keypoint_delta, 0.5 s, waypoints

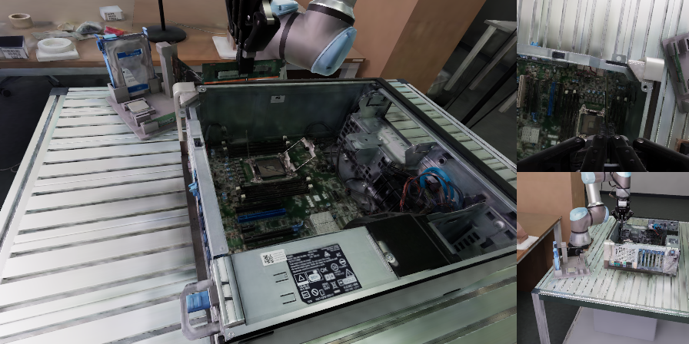R 1 172 389, 0 100 0, -42 0 91, 2. Camera 417, 9 72 69, 99 -13 0

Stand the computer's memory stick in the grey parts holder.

R349502638503501507499501494
